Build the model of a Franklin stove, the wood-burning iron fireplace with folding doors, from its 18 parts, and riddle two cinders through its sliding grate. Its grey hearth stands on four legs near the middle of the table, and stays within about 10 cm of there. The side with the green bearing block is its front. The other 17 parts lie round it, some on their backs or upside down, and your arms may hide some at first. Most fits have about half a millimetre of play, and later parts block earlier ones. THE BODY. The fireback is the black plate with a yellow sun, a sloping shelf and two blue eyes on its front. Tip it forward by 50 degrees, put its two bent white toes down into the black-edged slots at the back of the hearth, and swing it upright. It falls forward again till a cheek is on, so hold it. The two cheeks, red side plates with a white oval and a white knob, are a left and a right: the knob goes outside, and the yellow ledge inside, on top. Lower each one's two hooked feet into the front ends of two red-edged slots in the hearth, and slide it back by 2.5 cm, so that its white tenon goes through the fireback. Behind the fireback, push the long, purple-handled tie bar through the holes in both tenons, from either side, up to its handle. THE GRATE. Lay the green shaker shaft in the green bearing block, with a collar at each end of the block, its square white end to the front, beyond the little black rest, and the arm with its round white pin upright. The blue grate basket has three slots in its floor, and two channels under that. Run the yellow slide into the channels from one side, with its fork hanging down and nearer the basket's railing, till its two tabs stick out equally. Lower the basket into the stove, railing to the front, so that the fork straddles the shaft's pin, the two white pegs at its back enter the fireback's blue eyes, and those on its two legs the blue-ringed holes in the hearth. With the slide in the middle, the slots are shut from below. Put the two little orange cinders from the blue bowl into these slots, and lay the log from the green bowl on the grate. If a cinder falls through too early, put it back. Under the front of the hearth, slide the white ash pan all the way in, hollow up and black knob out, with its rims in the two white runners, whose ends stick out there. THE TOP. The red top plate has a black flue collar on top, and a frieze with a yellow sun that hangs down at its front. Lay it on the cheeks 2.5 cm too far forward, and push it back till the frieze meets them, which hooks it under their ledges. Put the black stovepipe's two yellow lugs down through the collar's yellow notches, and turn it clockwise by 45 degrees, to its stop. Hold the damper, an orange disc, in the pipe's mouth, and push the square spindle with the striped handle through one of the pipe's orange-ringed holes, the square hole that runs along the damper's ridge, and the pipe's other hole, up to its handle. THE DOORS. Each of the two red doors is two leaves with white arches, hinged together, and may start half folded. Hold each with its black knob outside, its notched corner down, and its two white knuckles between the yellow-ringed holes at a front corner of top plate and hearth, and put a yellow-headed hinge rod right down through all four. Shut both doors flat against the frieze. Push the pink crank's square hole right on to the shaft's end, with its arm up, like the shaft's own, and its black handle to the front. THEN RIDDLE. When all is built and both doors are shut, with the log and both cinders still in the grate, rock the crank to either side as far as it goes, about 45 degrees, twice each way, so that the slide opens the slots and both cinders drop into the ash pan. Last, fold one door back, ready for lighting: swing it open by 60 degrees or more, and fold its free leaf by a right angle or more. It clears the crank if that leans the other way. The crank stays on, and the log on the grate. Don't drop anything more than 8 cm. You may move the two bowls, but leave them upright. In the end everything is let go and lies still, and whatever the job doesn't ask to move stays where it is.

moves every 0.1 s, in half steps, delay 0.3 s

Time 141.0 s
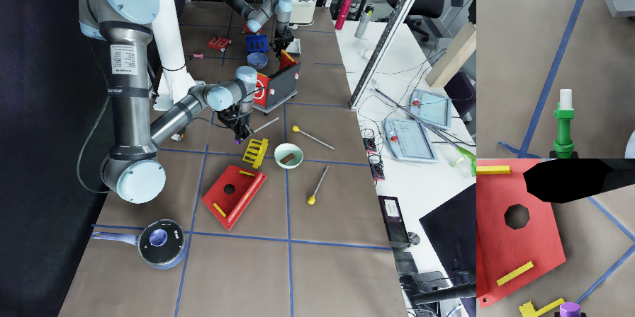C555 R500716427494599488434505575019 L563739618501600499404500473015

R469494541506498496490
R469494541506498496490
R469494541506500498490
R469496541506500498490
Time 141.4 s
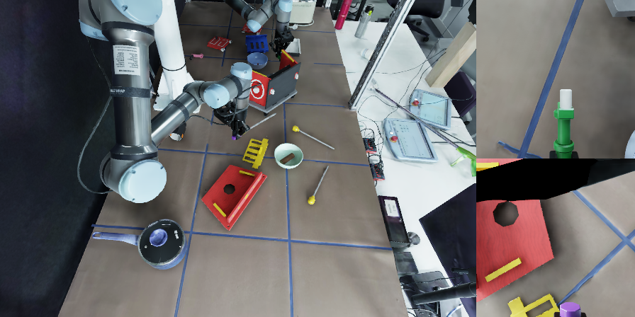C555 R497715432495599489434505575019 L563739618501600499404500473015

R469496541506500498490
R469496541506498498490
R469496541506498498490
R469496541506498498490
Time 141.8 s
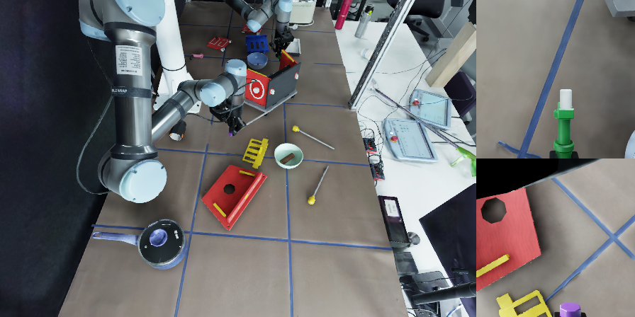C555 R494714437497600492434504575019 L563739618501600499404500473015

R469496539508498497490
R469498539508500497490
R471498537506500498490
R473498534506500498490
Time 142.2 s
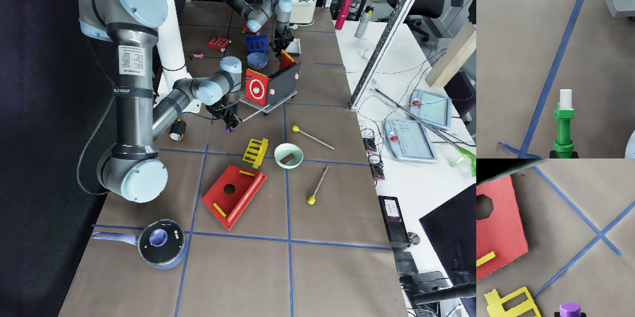C555 R490714441498600494434503575019 L563739618501600499404500473015

R474498530
R476498528
R480498524504500500490
R488500523
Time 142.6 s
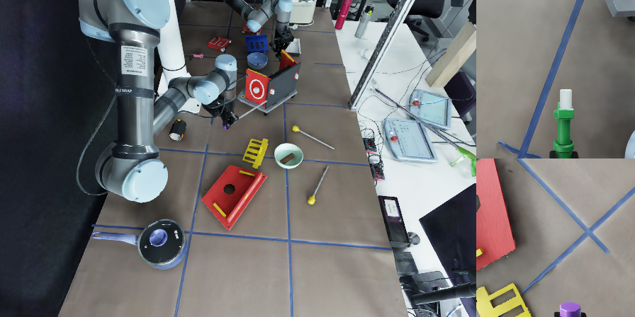C555 R487713445499600497434502575019 L563739618501600499404500473015

R494500521
R498500520
R502500522
R501500518
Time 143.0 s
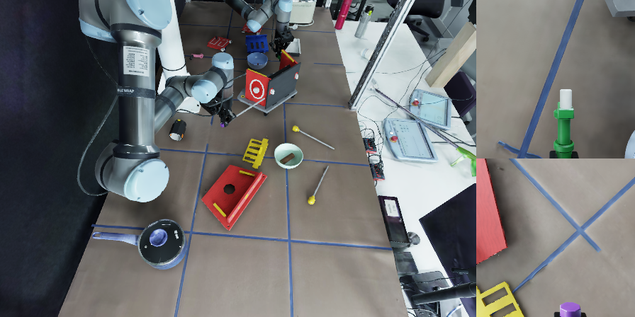C555 R484713448499600498434501575019 L563739618501600499404500473015

R503502516
R505502512
R507502509
R509502509
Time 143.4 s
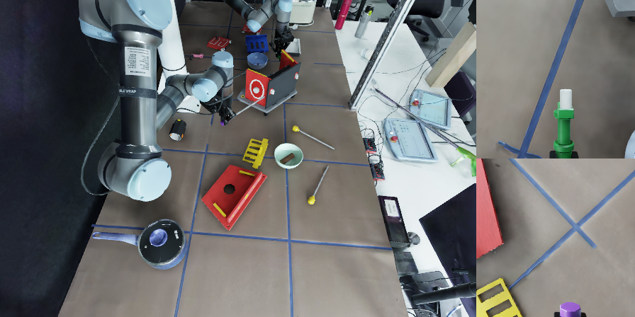C555 R484713451499600499434500575019 L563739618501600499404500473015

R509502507
R509502507
R508502505
R506502505
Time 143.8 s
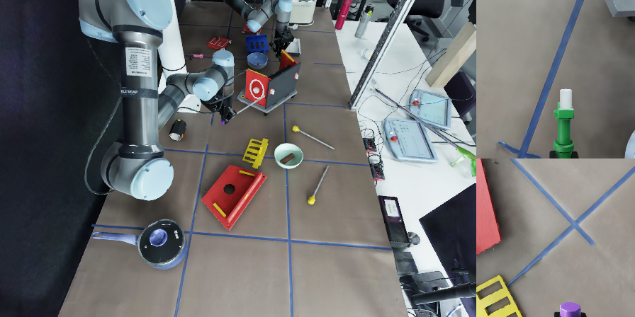C555 R485713452499600499434500575019 L563739618501600499404500473015

R506502505
R506504505
R506504505
R506504505
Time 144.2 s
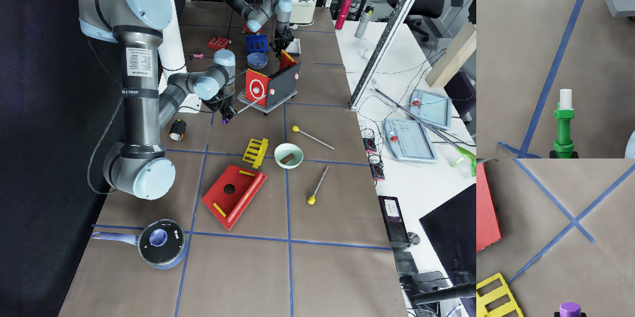C555 R486713453499600499434500575019 L563739618501600499404500473015

R506502505
R506502505
R506502505
R506502503
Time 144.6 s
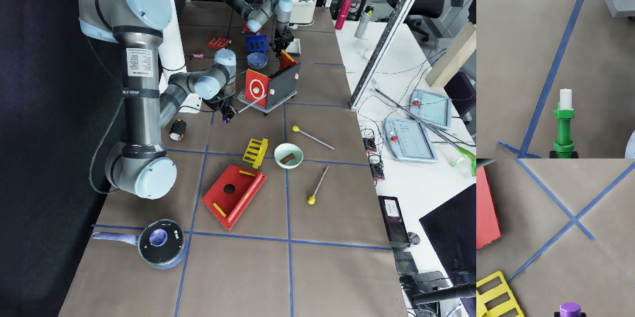C555 R487713454499600499434500575019 L563739618501600499404500473015

R504502502
R504502502
hold
hold
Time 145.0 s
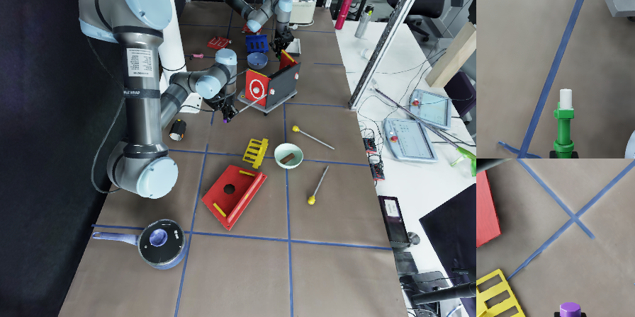C555 R487713454499600499434500575019 L563739618501600499404500473015

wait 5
R500500500502500498490
R500500502
hold
hold
R502500504
